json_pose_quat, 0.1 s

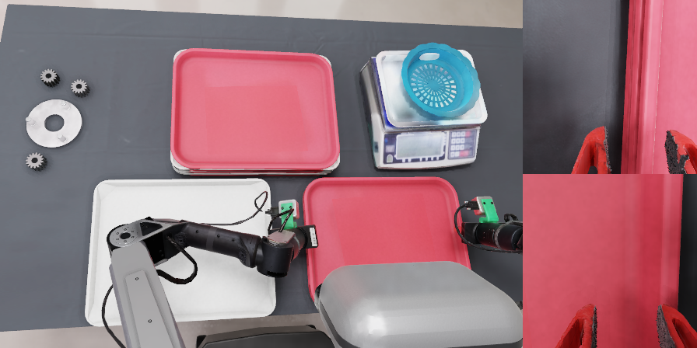R 273 -457 76, 27 -1 -96, -3 -100 1, 24. L 292 -21 70, 30 -45 -84, -1 -88 47, 24. Camera 183 206 1010, 27 -14 -95, -7 -99 13
{"right": {"position": [0.273, -0.457, 0.076], "rotation": [0.005, 0.991, -0.012, 0.136], "gripper": 0.024}, "left": {"position": [0.292, -0.021, 0.070], "rotation": [0.242, 0.958, 0.033, 0.149], "gripper": 0.024}}

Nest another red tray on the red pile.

{"right": {"position": [0.284, -0.442, 0.081], "rotation": [0.001, 0.990, -0.013, 0.138], "gripper": 0.025}, "left": {"position": [0.304, -0.008, 0.074], "rotation": [0.240, 0.959, 0.030, 0.149], "gripper": 0.025}}
